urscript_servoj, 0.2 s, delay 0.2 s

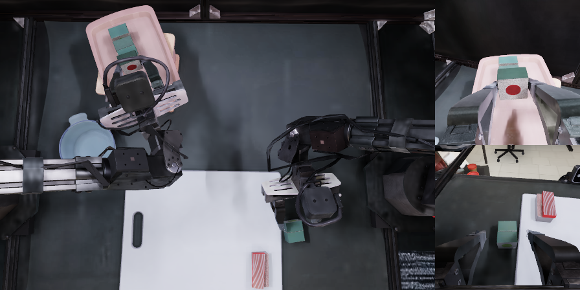R joints -20 15 38 48 75 -146, -75 -196 64, -81 -10 -58, -12 99 -1, 59. L joints 5 23 13 70 94 -129, 229 136 177, 92 33 -23, 34 -94 1, 36. Camera 2 -2 728, 14 -4 -99, -1 -100 4
servoj([-0.3452, 0.2562, 0.6671, 0.8456, 1.3141, -2.5400]) # right
rq_move(5) # right
servoj([0.0792, 0.3989, 0.2355, 1.2230, 1.6464, -2.2583]) # left
rq_move(102) # left

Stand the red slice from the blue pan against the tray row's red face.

servoj([-0.3115, 0.3471, 0.6937, 0.8968, 1.2244, -2.6231]) # right
rq_move(1) # right
servoj([0.1024, 0.4646, 0.2713, 1.2269, 1.5905, -2.3309]) # left
rq_move(255) # left
